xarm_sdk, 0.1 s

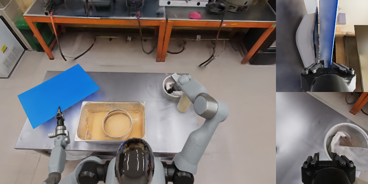R 625 -252 205, 37 15 -92, 57 -81 10, 38. L 503 655 111, 95 32 1, -2 1 100, 11. Camera -94 -15 1304, 54 2 -84, 2 -100 0
right.set_servo_cartesian([625.0, -251.9, 205.3, 173.5, -22.7, 37.6])
right.set_gripper_position(318)
left.set_servo_cartesian([503.1, 654.6, 110.8, 89.3, 0.9, 108.6])
left.set_gripper_position(93)

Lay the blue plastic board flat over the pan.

right.set_servo_cartesian([624.9, -252.1, 205.2, 173.4, -22.7, 37.7])
right.set_gripper_position(314)
left.set_servo_cartesian([503.5, 659.8, 88.3, 90.1, 0.3, 109.1])
left.set_gripper_position(0)
